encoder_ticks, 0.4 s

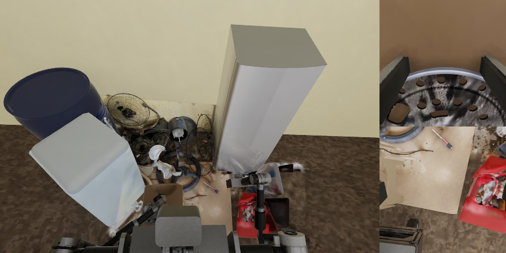R joints 114 -79 -88 -115 17 119 1, 429 -335 679, 32 7 -95, 9 -99 -4, 82. L joints -89 -94 145 -98 3 99 40, 323 131 446, 0 0 -100, -100 8 0, 52. Camera -67 -16 1856, 63 -3 -77, -2 -100 2
3346,1151,1044,745,2242,3407,2063,82,1039,982,3700,938,2088,3179,2501,52

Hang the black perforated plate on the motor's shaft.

3330,1151,1023,730,2257,3348,2085,82,1047,1007,3678,910,2081,3183,2520,50
